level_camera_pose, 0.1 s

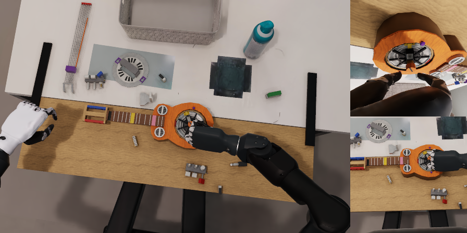R 64 945 162, -25 78 57, -95 -10 -29, 27, tips -16 94 167, -16 146 178, -33 104 137, -39 104 115, -53 104 115. L -345 863 158, 52 85 -3, 45 -25 85, 18, tips 42 111 147, 41 158 145, 50 116 106, 63 116 91, 86 113 82. Camera 1038, 0 98 20, 100 0 0
R516736290475578557405490471027t500500500i500500500m500500500r500500500l500500500 L414716290552585497545475585018t500500500i500500500m500500500r500500500l500500500

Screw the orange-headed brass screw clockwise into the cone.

R516737290469573561409497458033 L414716290552585497545475585022t500501500i500499500
